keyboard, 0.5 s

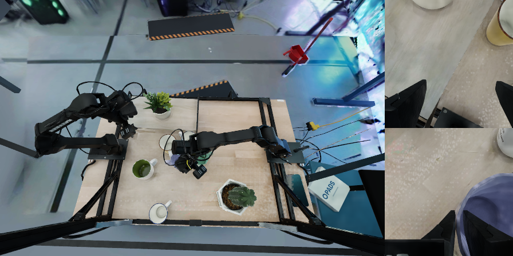R -37 787 146, -35 89 -28, -68 -4 73, 7. L -285 697 340, 31 94 17, 42 3 -91, 66. Camera 932, 0 91 41, 100 0 0

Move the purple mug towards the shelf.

R> d37 r85 w13 e6 x7
